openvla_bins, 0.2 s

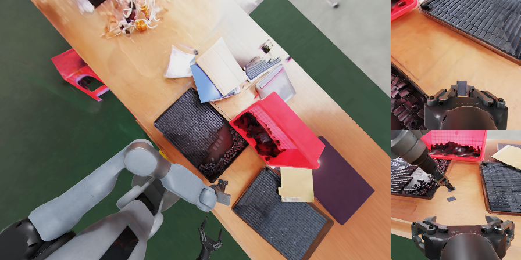R 112 541 676, 43 -61 66, 83 56 -3, 103. L 205 359 773, 53 14 84, -12 99 -9, 20. Camera 829, 1 -10 -100

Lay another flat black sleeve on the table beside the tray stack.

128 128 128 128 128 128 255 129 130 133 128 128 128 40
